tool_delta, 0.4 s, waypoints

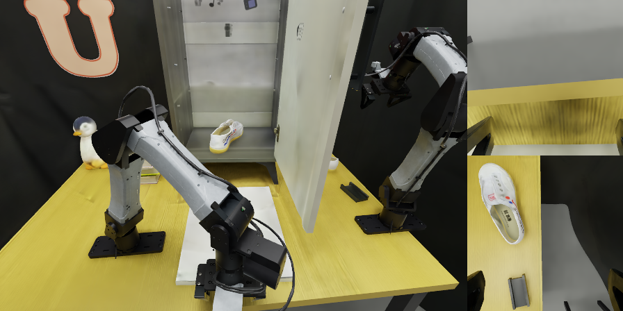R 511 244 803, -3 88 48, 100 -2 10, 98. L -11 528 292, -2 100 4, -100 -2 0, 96. Camera 550, 0 49 87, 100 1 0

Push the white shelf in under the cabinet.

R500500500500500500500 L457494501500499500501
